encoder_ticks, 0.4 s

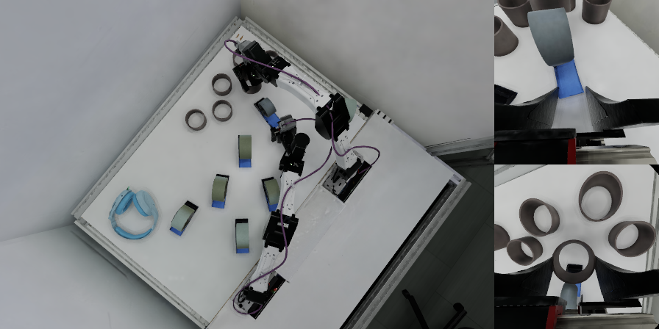R joints -8 131 114 -42 -3 10, 539 -353 89, 51 -1 -86, -23 -96 -13, 82. L joints -68 159 125 8 -37 -16, 343 -294 27, 82 -45 -34, -48 -88 1, 56. Camera 292 -6 1184, 4 -6 -100, -78 -62 1
1955,3544,3348,1568,2010,2160,82,1271,3852,3470,2144,1632,1870,56

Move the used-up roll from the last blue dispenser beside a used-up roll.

1973,3545,3301,1669,2046,2062,78,1271,3852,3470,2144,1632,1870,30
